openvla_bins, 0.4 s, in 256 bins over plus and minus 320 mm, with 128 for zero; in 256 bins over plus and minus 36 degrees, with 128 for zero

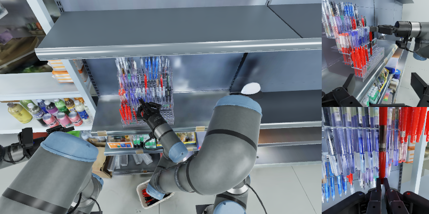R -94 -26 804, -54 -68 49, -84 44 -32, 6. L -361 125 723, 87 -25 42, 47 69 -55, 88. Camera 1525, -1 -62 -78

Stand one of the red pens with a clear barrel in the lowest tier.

128 133 134 128 128 128 1 128 128 128 128 128 128 255
